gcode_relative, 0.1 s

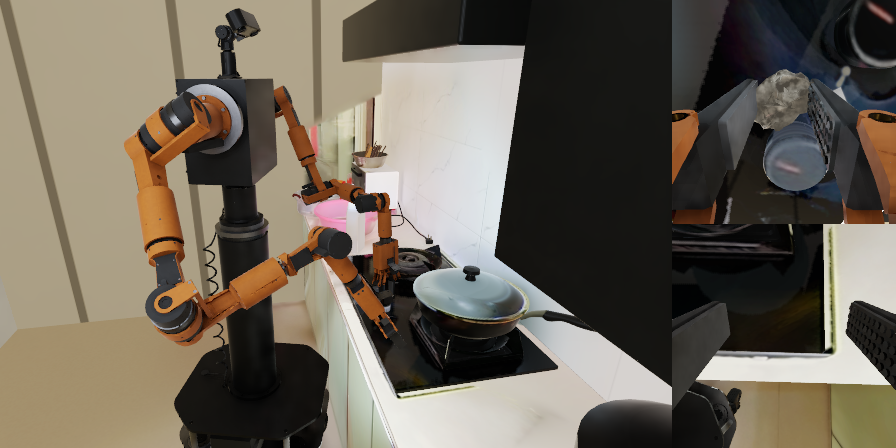R 473 -322 117, 53 18 -83, 33 -95 1, 71. L 462 33 19, 7 -7 -99, -73 -68 0, 33. Camera 414 -1153 703, -10 93 -34, 99 10 0

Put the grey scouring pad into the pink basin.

T1 G91 G1 X0.0 Y0.0 Z0.0 A0.0 B0.0 C0.0 S72.6
T2 G91 G1 X-0.3 Y-0.1 Z1.9 A0.0 B0.0 C0.0 S27.7
